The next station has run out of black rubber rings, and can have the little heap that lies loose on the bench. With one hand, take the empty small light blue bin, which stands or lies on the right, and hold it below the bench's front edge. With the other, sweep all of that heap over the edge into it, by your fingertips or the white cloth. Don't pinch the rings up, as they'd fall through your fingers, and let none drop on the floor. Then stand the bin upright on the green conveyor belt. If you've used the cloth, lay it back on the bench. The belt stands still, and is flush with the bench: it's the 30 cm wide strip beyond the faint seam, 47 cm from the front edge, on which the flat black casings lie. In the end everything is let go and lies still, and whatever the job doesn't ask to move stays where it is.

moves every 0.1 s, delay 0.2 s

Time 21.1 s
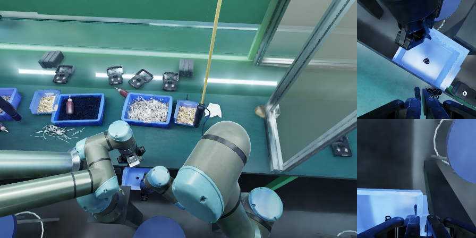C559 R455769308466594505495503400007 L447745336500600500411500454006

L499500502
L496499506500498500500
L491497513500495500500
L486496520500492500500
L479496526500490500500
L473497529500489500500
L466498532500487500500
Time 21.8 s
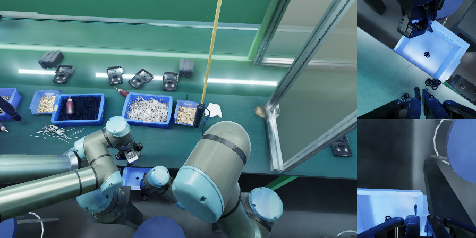C559 R455769308466594505495503400007 L443744342500600500415500447006

L461500532500487500500
L455502531500486500500
L451504528500487500500
L450505524500487500500
L452506519500489500500
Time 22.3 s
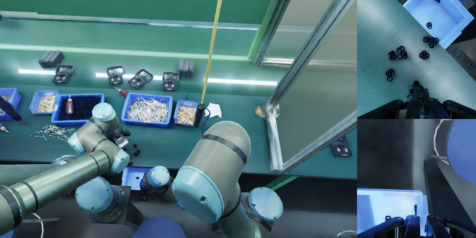C559 R455769308466594505495503400007 L425745357500600500428500430006

L457506514500491500500
L466506510500493500500
L478504505500496500500
L490502502
L497500501
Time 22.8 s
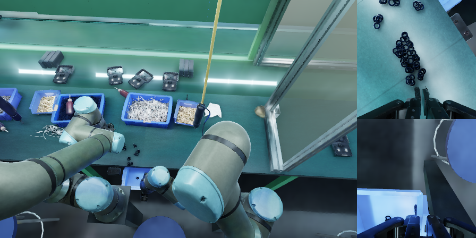C559 R455769308466594505495503400007 L407747363500600500438500421006

hold
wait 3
L501500495500491500500
L501500490500483500500
L501501486500477500500
L501501486500477500500
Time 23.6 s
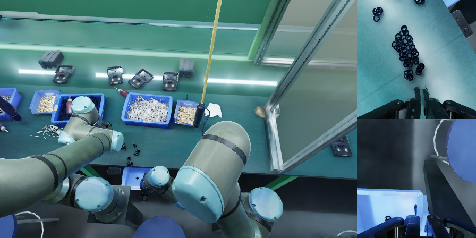C559 R455769308466594505495503400007 L407747362500600500446500416006

L501501489500483500500
L501500492500489500500
L501506496500496500500
L503512497
L503516498
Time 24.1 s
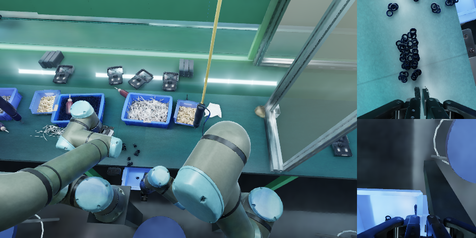C559 R455769308466594505495503400007 L407747358500600500468500405006

L508510496
L512504495
L516501495
L516501494
L516501494
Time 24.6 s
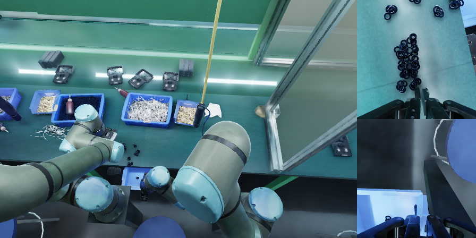C559 R455769308466594505495503400007 L411751357500600500468500405006

L516500494
L515500495
L515500494
L515500494
L515501494
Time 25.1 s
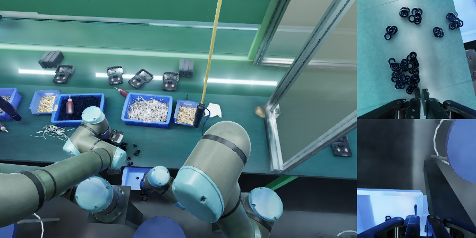C559 R455769308466594505495503400007 L418751354500600500468500405006

L515501494
L515501494
L500500500
L500500500
L491495501
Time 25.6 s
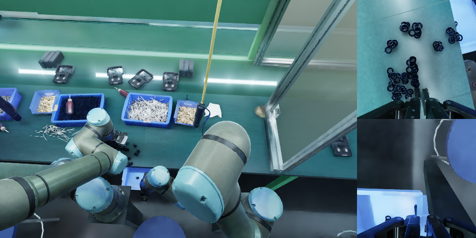C559 R455769308466594505495503400007 L423751353499600501468501405006

L488497503
L493497501
L496500501
hold
hold
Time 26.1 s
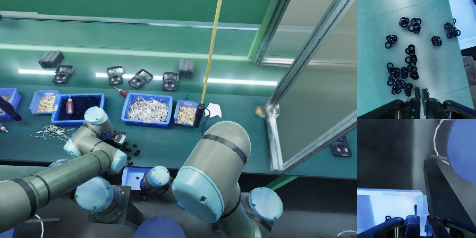C559 R455769308466594505495503400007 L420750353500600500468500405006

L502501500500496500500
L504503499500489500500
L506504499500483500500
L505505498500484500500
L503503499500491500500
L501502499
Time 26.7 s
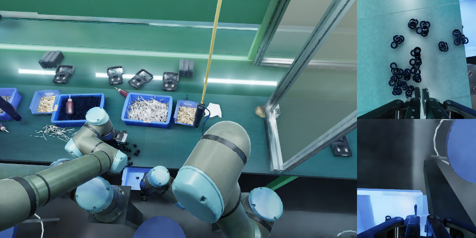C559 R455769308466594505495503400007 L422751353500600500484500401006

hold
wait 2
L506501499
L512501498
L500500500
L500500500
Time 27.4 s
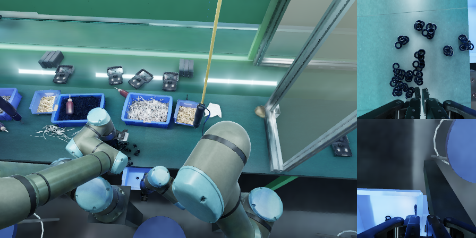C559 R455769308466594505495503400007 L422751353500600501487501401006

hold
hold
hold
hold
L502499499500503500500
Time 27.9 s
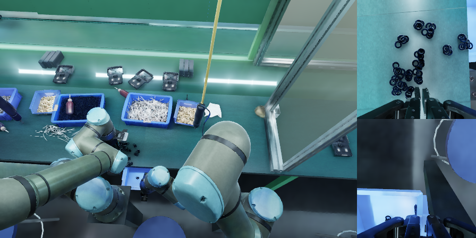C559 R455769308466594505495503400007 L422751353500600500487500401006

L506496497500511500500
L513491493500523500500
L517488489500533500500
L520486486500540500500
L519487485500541500500
L517489484500539500500
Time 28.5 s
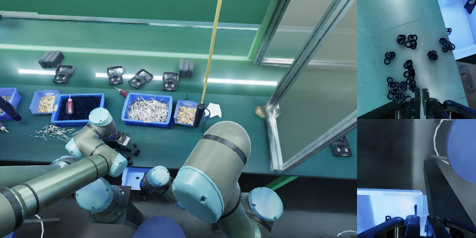C559 R455769308466594505495503400007 L427747350500600500452500412006

L512492487500531500500
L507495491500521500500
L503498495499509501500
L501500498
hold
